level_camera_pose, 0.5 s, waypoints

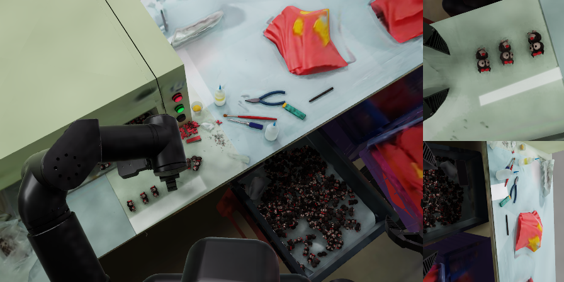R 454 941 207, -30 58 76, 92 -2 38, 94. L -143 1104 331, -4 100 -3, -25 2 97, 44. Camera 1142, -1 92 38, 100 2 0
R613735302470558576592498538094 L464776333496600497475502597044

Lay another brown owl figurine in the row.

L490774344500600500534500594044
